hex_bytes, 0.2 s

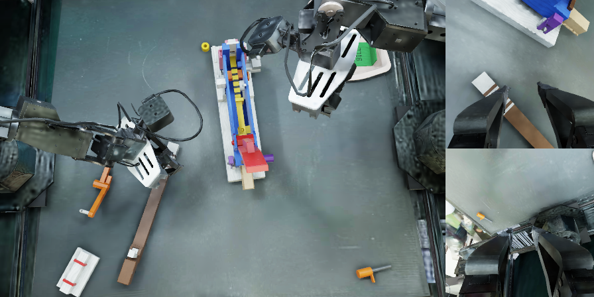R 162 599 221, 19 96 -21, 50 9 86, 19. L -105 801 175, 61 79 5, 52 -35 -78, 31. Camera 874, -1 97 24, 100 1 0

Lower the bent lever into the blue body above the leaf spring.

7557DB7E67D47BC62DB1B6AF84C77E8F771B6DB7ED
